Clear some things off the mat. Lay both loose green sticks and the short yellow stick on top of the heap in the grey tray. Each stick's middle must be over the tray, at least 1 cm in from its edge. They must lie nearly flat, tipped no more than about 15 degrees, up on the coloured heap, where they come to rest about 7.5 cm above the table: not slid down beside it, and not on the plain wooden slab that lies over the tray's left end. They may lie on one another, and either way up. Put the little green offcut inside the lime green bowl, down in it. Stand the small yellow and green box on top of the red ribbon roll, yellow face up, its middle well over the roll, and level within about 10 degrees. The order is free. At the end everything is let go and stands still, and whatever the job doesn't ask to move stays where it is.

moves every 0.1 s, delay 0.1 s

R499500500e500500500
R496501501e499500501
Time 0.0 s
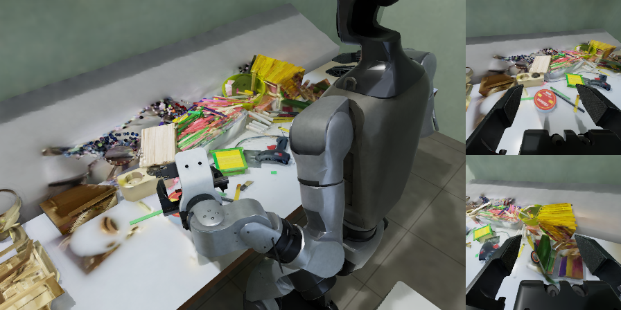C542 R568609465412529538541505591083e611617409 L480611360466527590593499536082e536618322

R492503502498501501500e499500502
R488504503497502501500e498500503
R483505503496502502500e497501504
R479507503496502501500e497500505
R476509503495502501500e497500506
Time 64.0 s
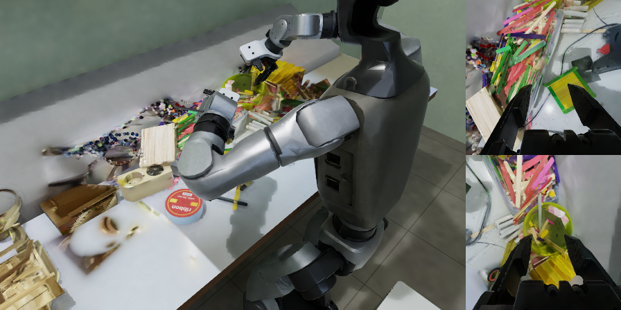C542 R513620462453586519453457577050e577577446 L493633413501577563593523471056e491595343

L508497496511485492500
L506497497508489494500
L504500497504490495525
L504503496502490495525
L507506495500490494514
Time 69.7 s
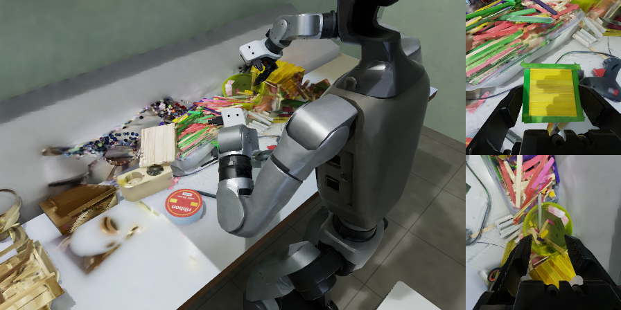C542 R513620462453586519453457577050e577577446 L502641409486572568598499521076e506615338

L500498501
L500498501
L500498501
hold
hold
hold
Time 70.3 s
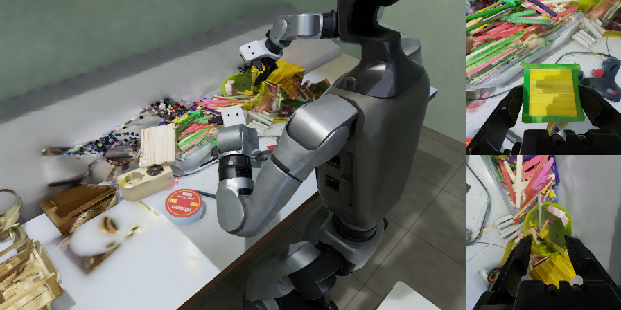C542 R513620462453586519453457577050e577577446 L502641409486572568598499521076e506615338

hold
L496500496
L493499491
L490499487
L491499489
L490498489
L489499488
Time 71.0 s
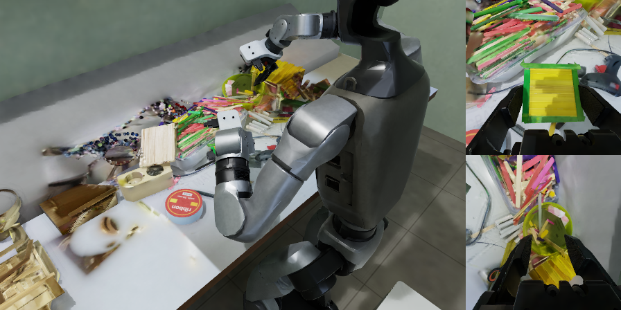C542 R513620462453586519453457577050e577577446 L499640405486572568598499521076e506612333

L487499486
L487498487
L487498487
L487499486
L489499490
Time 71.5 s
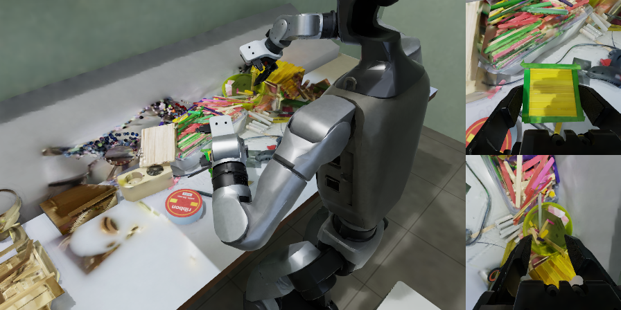C542 R513620462453586519453457577050e577577446 L495640399487572568598498521076e506608327

L488499489
L487500488
L486501485
L485499486
L484499485e502485487
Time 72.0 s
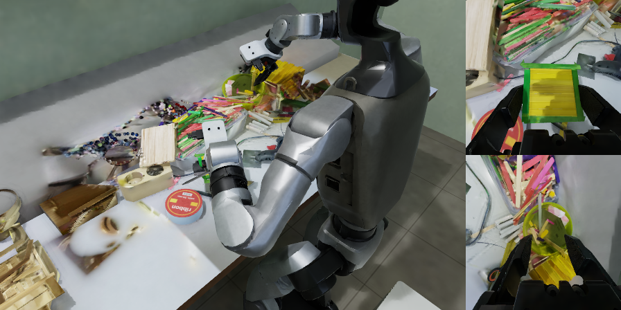C542 R513620462453586519453457577050e577577446 L492640395487572569598498521076e507604322

L484499485
L485499487
L486499487
L485500485
L484500484
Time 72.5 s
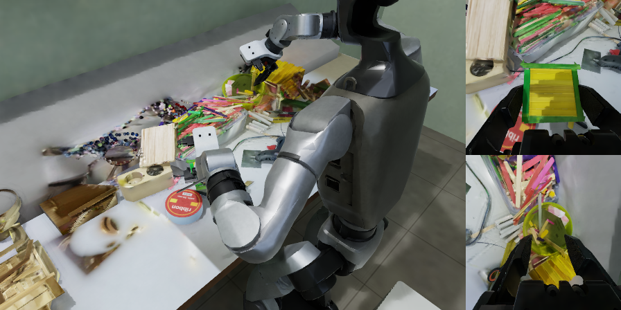C542 R513620462453586519453457577050e577577446 L487640388487571569598497521076e508599317

L484500484
L484499485
L484500484
L484499485
L485500485
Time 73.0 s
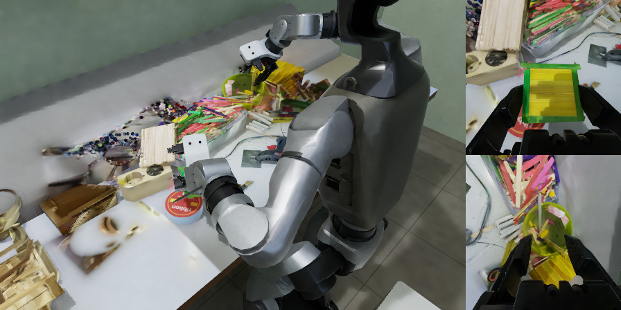C542 R513620462453586519453457577050e577577446 L483640383487571569598497521076e510596314

L487500487
L488500487
L489500488
L489500488
L490501489
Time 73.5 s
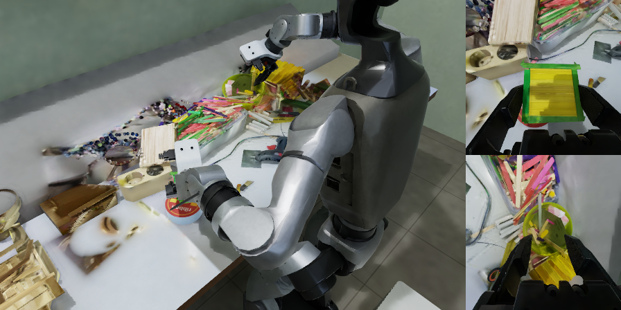C542 R513620462453586519453457577050e577577446 L479640379487571570598497522076e511594312

L491501489
L491501490
L492501491
L492501491
L493501491
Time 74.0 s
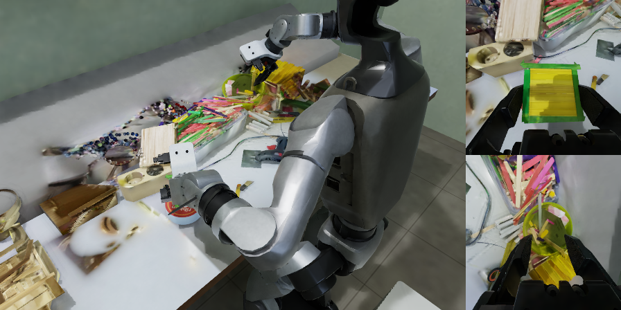C542 R513620462453586519453457577050e577577446 L477640377486570570598497522076e512594312

L493501492498499502490
L494502493
L494504493
L494505492
L495507492
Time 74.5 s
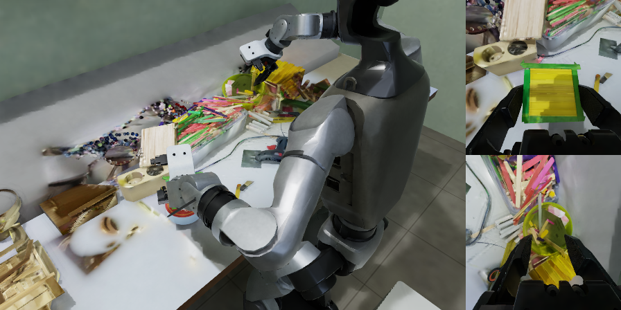C542 R513620462453586519453457577050e577577446 L476640376485570570598499522076e512594312

L496507492
L496507493
L496507493
L497505494
L498504495
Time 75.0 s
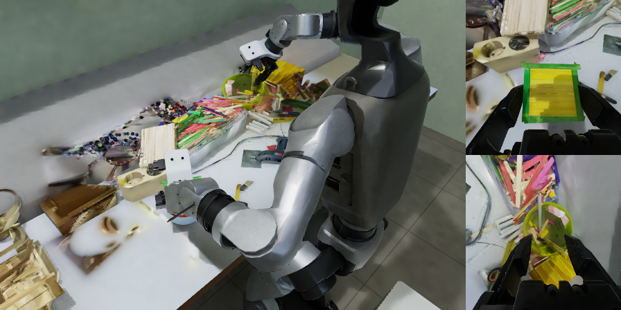C542 R513620462453586519453457577050e577577446 L475642374485570569598499522076e512594312

L498502496498500500514
L498502496498500500507
L498502495498500500505
L498503495
L498502496
